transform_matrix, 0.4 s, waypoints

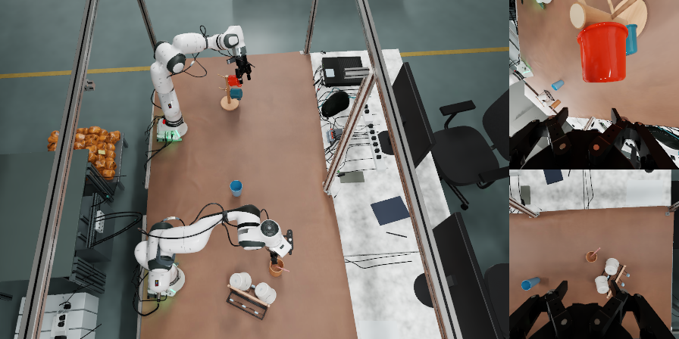R 572 -524 492, 11 2 -99, -2 -100 -2, 89. L 495 651 321, 14 -62 -77, 57 69 -45, 89. Camera 449 -1000 2271, 3 46 -89, 100 -6 0
right matrix: 0.994 -0.019 0.109 0.572 -0.021 -1.000 0.016 -0.524 0.109 -0.018 -0.994 0.492; gripper: 0.089
left matrix: -0.808 0.571 0.145 0.495 0.376 0.690 -0.618 0.651 -0.453 -0.445 -0.772 0.321; gripper: 0.089

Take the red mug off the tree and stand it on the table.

left matrix: -0.797 0.523 0.302 0.470 0.171 0.675 -0.718 0.711 -0.579 -0.520 -0.628 0.318
